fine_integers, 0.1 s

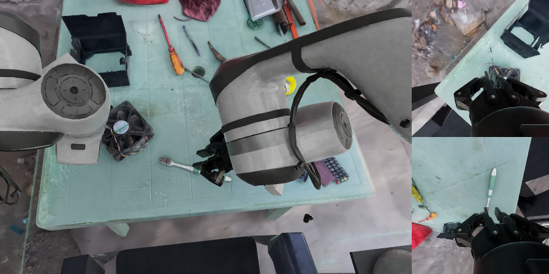R 307 -49 76, 20 52 -83, -93 38 1, 28. L 403 209 97, 34 26 -90, 64 -77 2, 20. Camera 76 5 705, 42 -10 -90, -11 -99 6
30696,-4908,7647,-14563,21736,4556,2834,40264,20911,9744,-27680,-10159,-6310,2025

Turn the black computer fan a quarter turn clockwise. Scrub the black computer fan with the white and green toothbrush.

31141,-4388,7658,-14542,21579,4539,2838,40364,19436,8968,-28058,-8726,-6439,2035
